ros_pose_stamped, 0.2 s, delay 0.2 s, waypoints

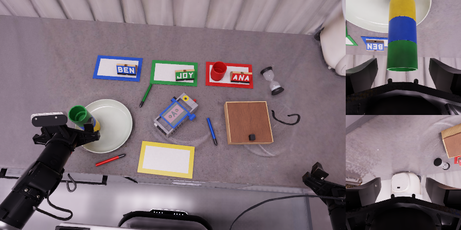R 223 -429 192, 67 -38 -64, 49 87 0, 84. L 341 260 155, 76 10 -64, -12 99 1, 81. Camera 152 -26 762, 35 1 -94, 5 -100 1
right_pose: {position: {x: 0.2227, y: -0.4294, z: 0.1922}, orientation: {x: 0.230, y: 0.875, z: -0.111, w: 0.411}}
right_gripper: {position: 0.0843}
left_pose: {position: {x: 0.3412, y: 0.2603, z: 0.1552}, orientation: {x: -0.053, y: 0.903, z: 0.028, w: 0.425}}
left_gripper: {position: 0.0807}

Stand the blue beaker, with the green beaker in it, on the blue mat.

right_pose: {position: {x: 0.2228, y: -0.4295, z: 0.1920}, orientation: {x: 0.230, y: 0.875, z: -0.111, w: 0.411}}
right_gripper: {position: 0.0855}
left_pose: {position: {x: 0.3644, y: 0.2612, z: 0.1315}, orientation: {x: -0.056, y: 0.907, z: 0.028, w: 0.417}}
left_gripper: {position: 0.0802}
